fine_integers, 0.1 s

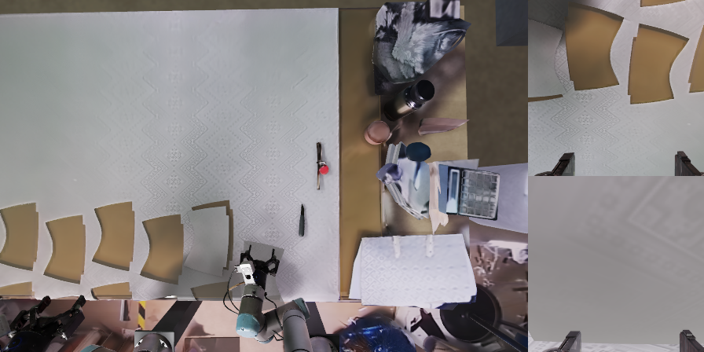R 421 -104 7, 70 -13 -70, 18 98 0, 88. L 379 389 424, 48 0 -88, -2 100 -1, 88. Camera 672 -148 1150, 3 3 -100, 0 -100 -3
42094,-10386,742,2082,23418,-876,8755,37894,38933,42380,-326,26367,-90,8758

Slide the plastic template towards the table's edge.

40788,-10233,643,2091,23445,-880,8726,37896,38935,42382,-326,26367,-89,8760
